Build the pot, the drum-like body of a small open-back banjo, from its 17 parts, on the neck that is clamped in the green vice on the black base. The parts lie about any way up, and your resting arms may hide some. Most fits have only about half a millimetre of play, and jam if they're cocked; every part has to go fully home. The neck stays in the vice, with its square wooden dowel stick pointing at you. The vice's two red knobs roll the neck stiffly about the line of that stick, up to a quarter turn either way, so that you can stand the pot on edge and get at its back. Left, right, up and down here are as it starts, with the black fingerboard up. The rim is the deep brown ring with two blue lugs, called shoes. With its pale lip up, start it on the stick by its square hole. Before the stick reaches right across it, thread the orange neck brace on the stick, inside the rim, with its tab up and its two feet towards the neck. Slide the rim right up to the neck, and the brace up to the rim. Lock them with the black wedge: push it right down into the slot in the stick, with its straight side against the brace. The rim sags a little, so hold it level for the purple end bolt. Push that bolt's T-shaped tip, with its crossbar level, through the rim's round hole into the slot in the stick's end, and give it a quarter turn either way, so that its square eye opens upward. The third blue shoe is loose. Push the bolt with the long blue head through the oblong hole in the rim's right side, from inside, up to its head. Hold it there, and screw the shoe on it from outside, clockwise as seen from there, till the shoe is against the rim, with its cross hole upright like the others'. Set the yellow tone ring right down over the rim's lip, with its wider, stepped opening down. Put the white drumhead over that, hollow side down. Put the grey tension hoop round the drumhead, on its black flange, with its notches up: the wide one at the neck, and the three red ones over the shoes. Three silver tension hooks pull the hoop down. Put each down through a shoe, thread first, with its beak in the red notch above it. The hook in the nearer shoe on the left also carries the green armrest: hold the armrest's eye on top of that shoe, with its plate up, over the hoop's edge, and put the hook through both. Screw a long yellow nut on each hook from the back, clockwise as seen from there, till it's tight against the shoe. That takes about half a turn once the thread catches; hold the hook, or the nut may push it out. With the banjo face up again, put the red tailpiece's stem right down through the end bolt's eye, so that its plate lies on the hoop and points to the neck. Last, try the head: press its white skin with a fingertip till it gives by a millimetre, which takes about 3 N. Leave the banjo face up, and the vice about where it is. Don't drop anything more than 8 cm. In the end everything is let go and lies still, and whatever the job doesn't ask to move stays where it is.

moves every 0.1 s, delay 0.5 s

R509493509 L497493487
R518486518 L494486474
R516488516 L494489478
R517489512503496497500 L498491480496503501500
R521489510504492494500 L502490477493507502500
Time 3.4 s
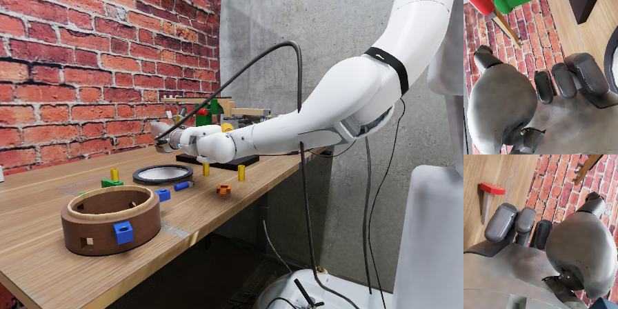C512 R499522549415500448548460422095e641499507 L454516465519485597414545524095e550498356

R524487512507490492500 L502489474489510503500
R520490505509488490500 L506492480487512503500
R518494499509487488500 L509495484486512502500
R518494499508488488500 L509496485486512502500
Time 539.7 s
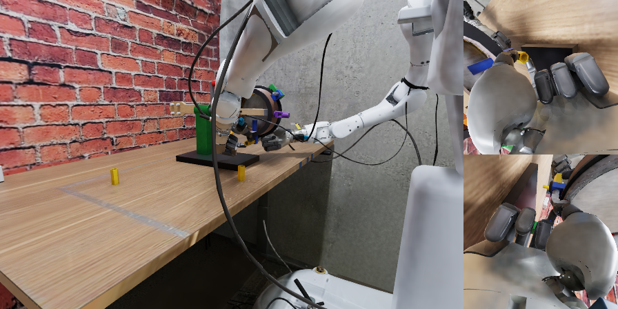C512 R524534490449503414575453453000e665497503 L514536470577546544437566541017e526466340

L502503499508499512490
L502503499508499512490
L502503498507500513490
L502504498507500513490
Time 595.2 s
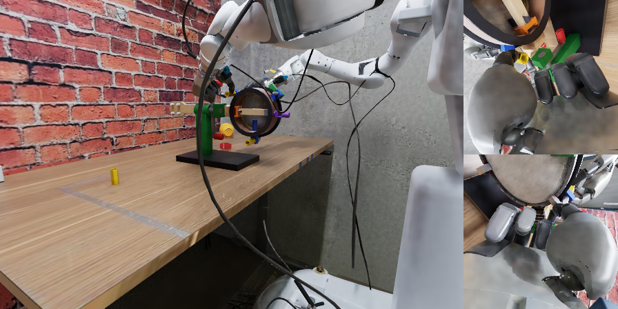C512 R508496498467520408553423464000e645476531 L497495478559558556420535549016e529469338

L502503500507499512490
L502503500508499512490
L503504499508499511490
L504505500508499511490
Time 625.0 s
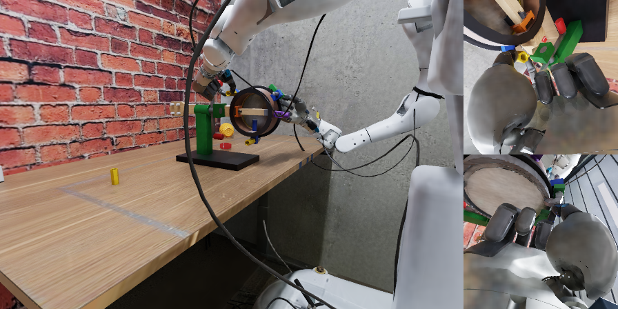C512 R543497481455478414586515451000e662506481 L498495478556562556419525553017e526460336

R496500494
R496500493
R500500500500500500500
R500500500
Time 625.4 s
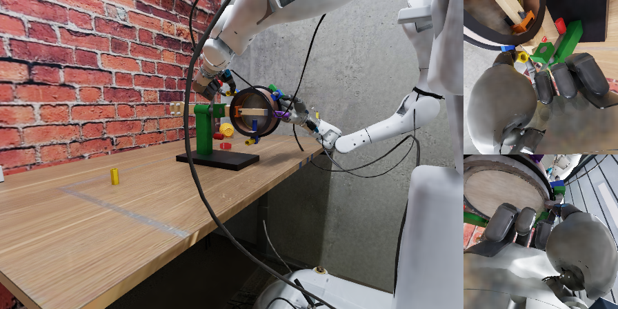C512 R542496479454478414586515451000e662507480 L498495478556562556419525553017e526460336

hold
hold
hold
R499500498
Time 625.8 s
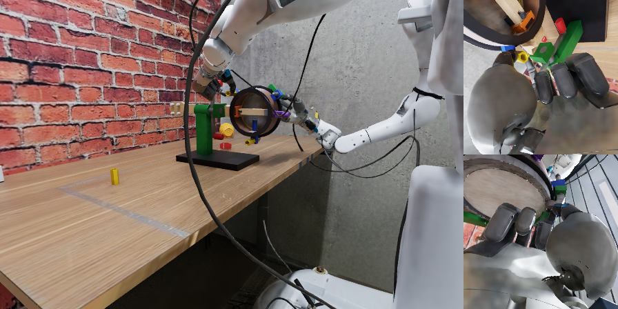C512 R541496479453477415585515450000e661507479 L498495478556562556419525553017e526460336

R499500498
R499500498
R499500498
R499500498
R500500498
R500500498
R499500498
hold
R500500498 L500500500502500502490
R500500498 L500500500503500504490
R499500498 L500501500504499506490
L500501499504499507490
R500501498 L501500497504499508490
R500501498 L502501496505501509490
L502502499505501509490e508509496
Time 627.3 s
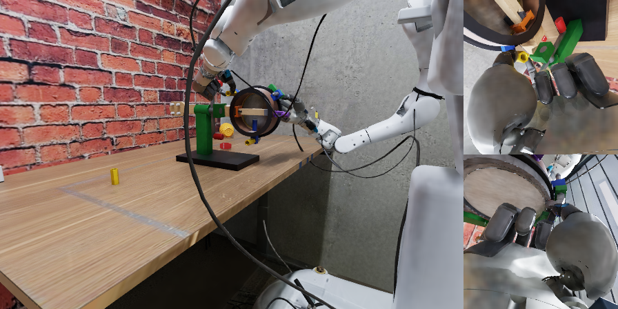C512 R541496479453477415585515449000e661507479 L498495478554562557418523553017e526460336

L501504504506498507490e508515500
L500500500500500500490
R499500498 L500500500500500500490
R499501498
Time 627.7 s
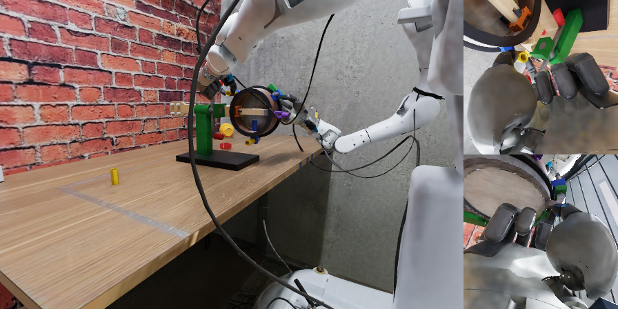C512 R541496479453477415585515449000e661507479 L498495478547564561416511553017e528461334

hold
hold
L500500499
L501499497
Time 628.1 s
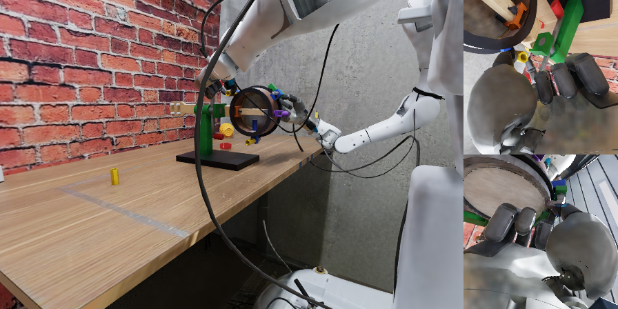C512 R541496479453477415585516449000e661507479 L498495478543564564416503554017e530464333

L501499498
hold
hold
hold
L501500499501500502490
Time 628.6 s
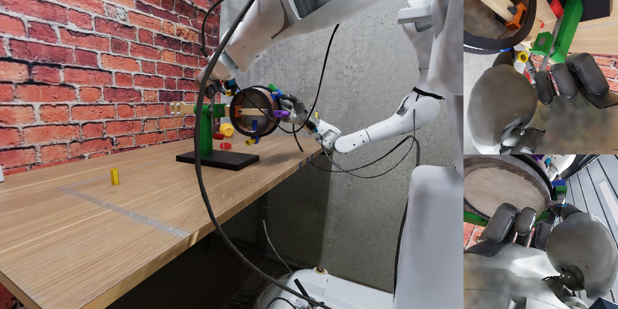C512 R541496479453477415585515449000e661507479 L498495478542564564415501553017e530463333

L500500500502500504490
L500501502504500506490
L500500500500500500490
L500500500500500500490
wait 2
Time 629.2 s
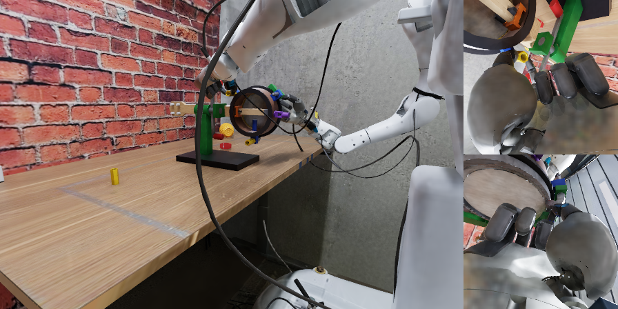C512 R541496479453477415585516449000e661507479 L498495478540564565415500553017e530463333

hold
hold
L500500500500500500514
L500500499500500500509
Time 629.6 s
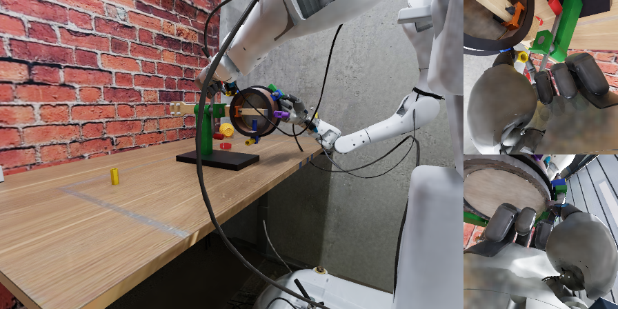C512 R541496479453477415585515450000e661507479 L498495478539565566416496553017e531464332

L500500498500500500513
L500501497500500500507
L498501495
L497501493
L495501491e505501495
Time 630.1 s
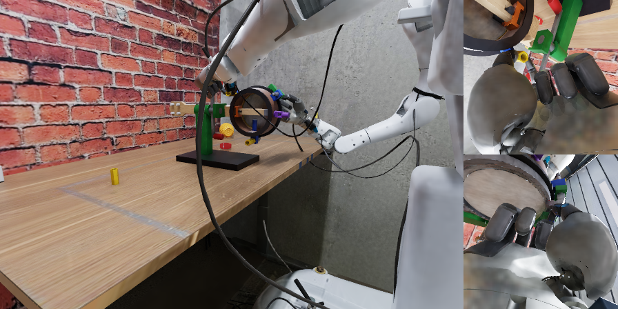C512 R541496479453477415585515450000e661507479 L498495478538565566416495553019e531464332

L495502490e506502495
L495502491
L496502493
L496502493
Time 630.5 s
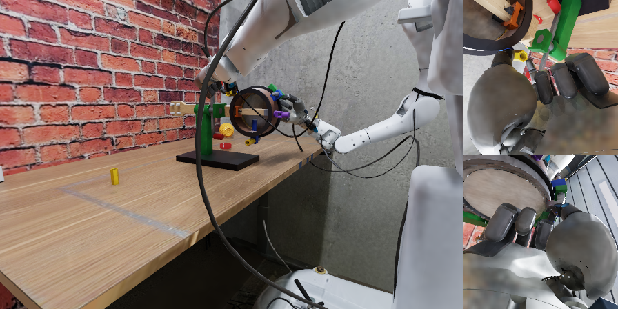C512 R541496479453477415585516450000e661507479 L497495477538565566416495553026e531463331

L497502493
L497502493
L498501495e505505498
L499501497e505506499
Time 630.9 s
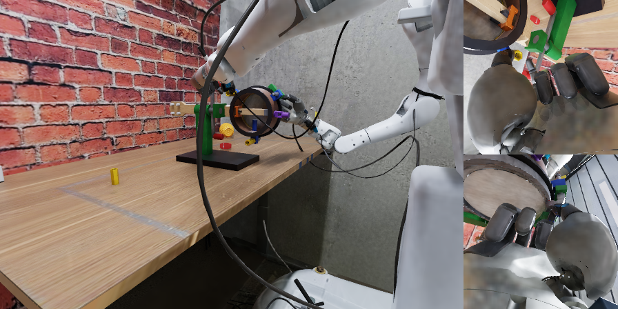C512 R541496479453477415585516450000e661507479 L495495474538565566415495553026e533463330

hold
hold
hold
hold
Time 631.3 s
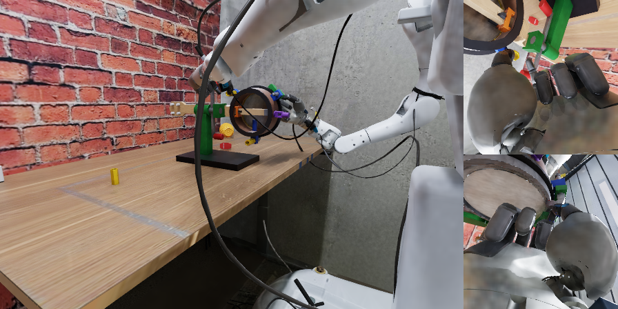C512 R541496479453477415585516450000e661507479 L494495471538565566416495553026e533462329

hold
hold
hold
L489503490497500502510
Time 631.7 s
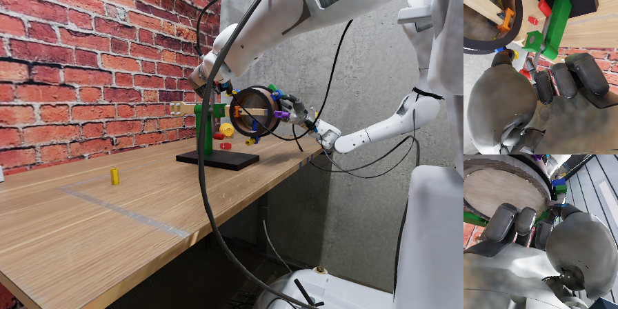C512 R541496479453477415585516450000e661507479 L494495471538565566416495553026e534462328

L479506479495501504510
L473506475494500506506
L470507479491500508500
L468508483488501510500e497501503
L475504489491500508500e499506504
L474503491492499507500
L472510489488499507500
L475506492491499506500
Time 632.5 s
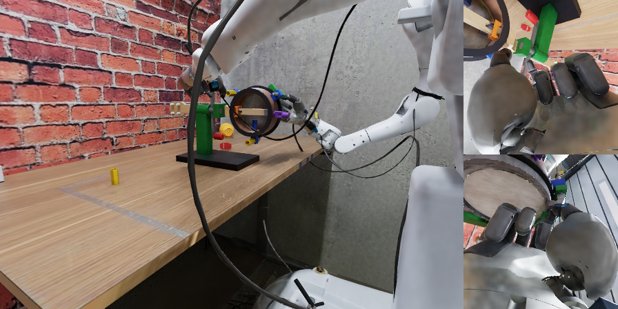C512 R541496479453477415585516450000e661507479 L487498463535572561416495554035e534459327

L475505493491499506500
L472510491487498507500
L475506493490498505500e494507510
L476504494491498505500e494507512
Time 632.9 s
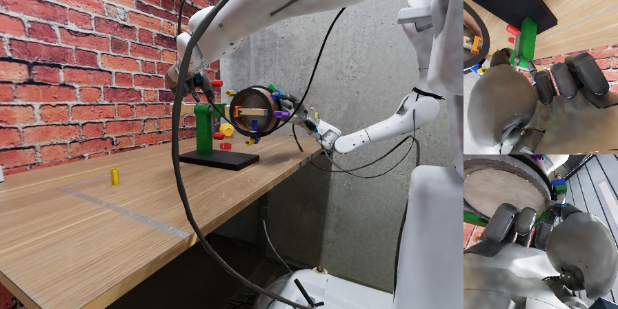C512 R541496479453477415585516450000e661507479 L476502458527584548417494556036e533460328

L471508491488496505500
L475506492490496504500
L475505493490496504500
L472510490487495505500
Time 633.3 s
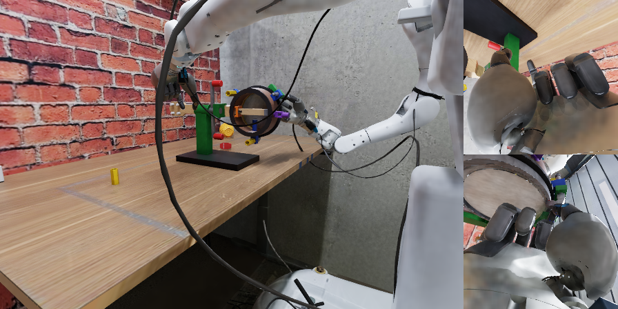C512 R541496479453477415585516450000e661507479 L465507453517593533416496555036e529460332

L476507493490496504500
L476507494491495503500
L471510490488493503500
L478507492490495503500
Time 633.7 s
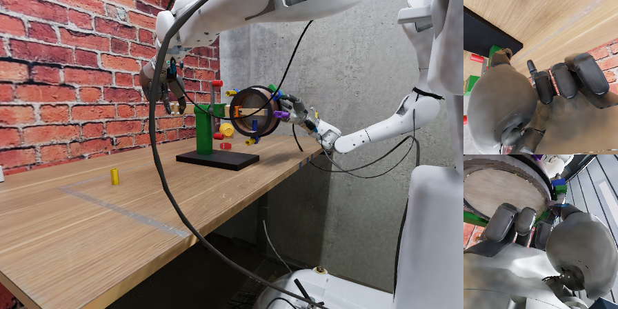C512 R541496479453477415585516450000e661507479 L456510450511597521414499551036e526461336

L478506493491494503500
L472510489488492504500
L479508492491494503500
L480508493492493503500
